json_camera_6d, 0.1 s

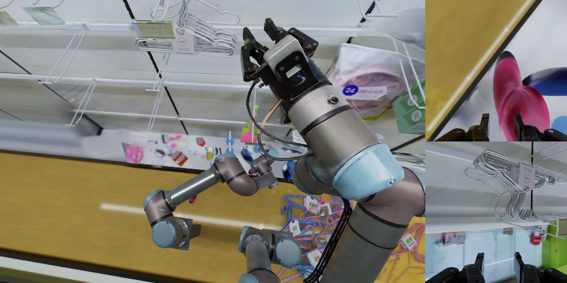R 85 -209 377, -38 -84 38, -92 38 -9, 41. L 417 193 1632, 5 33 94, -51 -81 31, 34. Camera 1883, -8 -38 -92
{"right": {"position": [0.085, -0.209, 0.377], "rotation": [0.070, 0.382, 0.922, -0.922, 0.377, -0.086], "gripper": 0.041}, "left": {"position": [0.417, 0.193, 1.632], "rotation": [-0.862, 0.490, -0.131, -0.505, -0.805, 0.310], "gripper": 0.034}}

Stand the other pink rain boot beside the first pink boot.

{"right": {"position": [0.085, -0.209, 0.378], "rotation": [0.069, 0.381, 0.922, -0.922, 0.377, -0.087], "gripper": 0.040}, "left": {"position": [0.416, 0.200, 1.648], "rotation": [-0.862, 0.489, -0.133, -0.505, -0.806, 0.310], "gripper": 0.034}}
